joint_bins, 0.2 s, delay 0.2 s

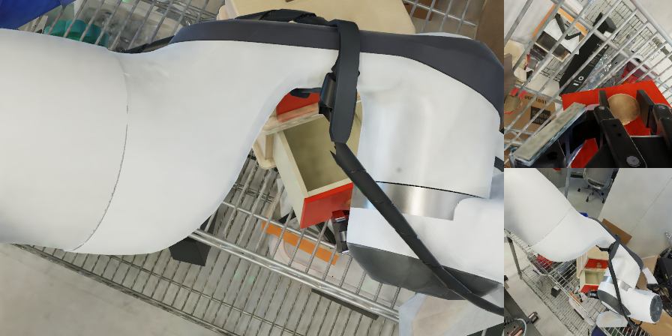R joints 10 64 -49 -89 78 106 -113, 619 -225 52, 14 43 -89, -71 67 21, 34. Camera 328 -244 888, 32 16 -93, 46 -89 0

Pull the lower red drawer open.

128 128 128 128 129 128 128 172
